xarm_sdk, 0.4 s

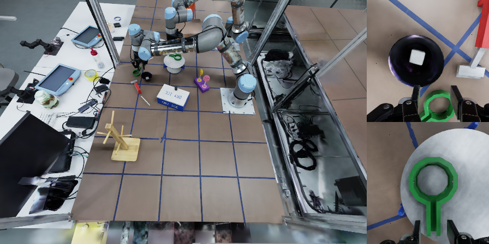R 543 -15 132, -1 0 -100, 33 94 -1, 36. L 775 172 105, 5 6 -100, 79 61 8, 42. Camera 467 1124 1014, -4 -47 -88, -100 -2 5
right.set_servo_cartesian([543.3, -14.6, 131.8, -179.7, -0.2, 160.6])
right.set_gripper_position(353)
left.set_servo_cartesian([774.6, 172.3, 104.6, 175.6, -1.3, 127.6])
left.set_gripper_position(408)

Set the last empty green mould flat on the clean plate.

right.set_servo_cartesian([543.2, -14.6, 131.8, -179.7, -0.2, 160.5])
right.set_gripper_position(346)
left.set_servo_cartesian([811.2, 112.8, 71.3, 178.6, -1.1, 96.1])
